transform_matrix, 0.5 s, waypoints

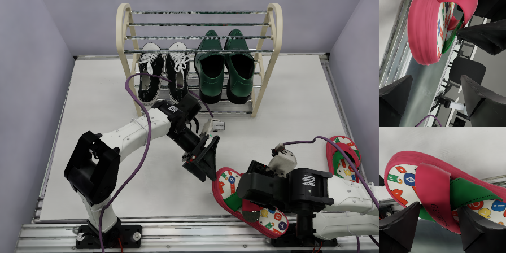R 93 -119 173, 53 15 -83, -29 -89 -35, 56. L 140 -6 178, -52 -72 -46, -30 -35 89, 70. Camera -144 44 952, 50 0 -87, -1 -100 -1
right matrix: 0.797 -0.285 0.533 0.093 -0.422 -0.894 0.152 -0.119 0.433 -0.346 -0.832 0.173; gripper: 0.056
left matrix: 0.797 -0.299 -0.524 0.140 -0.603 -0.349 -0.718 -0.006 0.032 0.888 -0.459 0.178; gripper: 0.070

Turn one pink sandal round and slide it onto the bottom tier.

right matrix: 0.799 -0.281 0.532 0.093 -0.422 -0.892 0.161 -0.117 0.429 -0.353 -0.832 0.176; gripper: 0.015
left matrix: 0.788 -0.305 -0.535 0.135 -0.615 -0.332 -0.716 -0.006 0.041 0.893 -0.449 0.177
